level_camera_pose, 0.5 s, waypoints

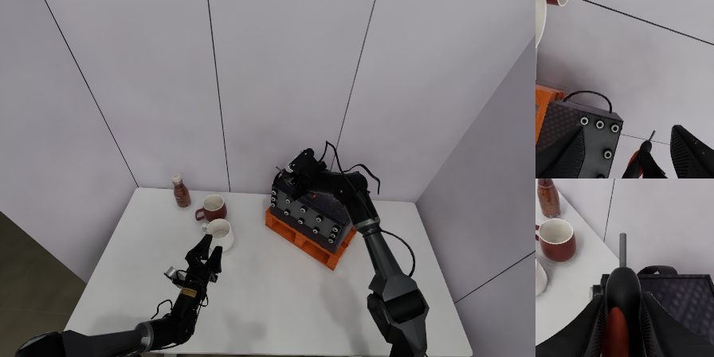R 88 578 535, -51 59 63, 67 -19 72, 24. L -135 692 379, 26 -7 96, -32 -95 1, 59. Camera 901, 2 74 68, 100 -3 0
R522645384449559563567481572024 L466673345526493596468405501059

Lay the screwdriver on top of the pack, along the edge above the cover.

R527646385454563563563473573000 L466673345526493596468405501060
